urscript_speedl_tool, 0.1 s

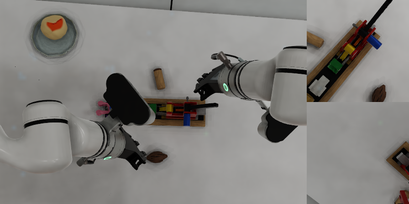R 102 765 206, -22 94 25, -74 1 -68, 6. L -34 827 73, 27 96 0, 56 -16 -81, 20. Camera 910, 0 98 21, 100 0 0

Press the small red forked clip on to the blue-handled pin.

speedl(in_tool([0.010, 0.032, 0.005, -0.27, 0.00, -0.61]), a=5) # right
rq_move(255) # right
speedl(in_tool([-0.002, 0.007, 0.000, 0.00, 0.00, 0.00]), a=5) # left
rq_move(177) # left
